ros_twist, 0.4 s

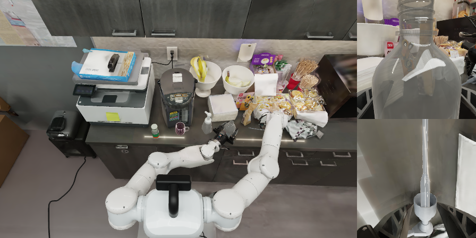R 557 -624 22, 30 -32 -90, 93 -11 35, 29. L 538 -338 91, 74 -67 0, -67 -74 0, 63. Camera -174 -25 1209, 57 2 -82, 2 -100 -1

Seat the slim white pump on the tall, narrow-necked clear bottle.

right_twist: {linear: {x: -0.009, y: 0.011, z: 0.053}, angular: {x: 0.00, y: 0.00, z: 0.00}}
right_gripper: {position: 0.015}
left_twist: {linear: {x: 0.000, y: 0.000, z: 0.000}, angular: {x: 0.00, y: 0.00, z: 0.00}}
left_gripper: {position: 0.038}
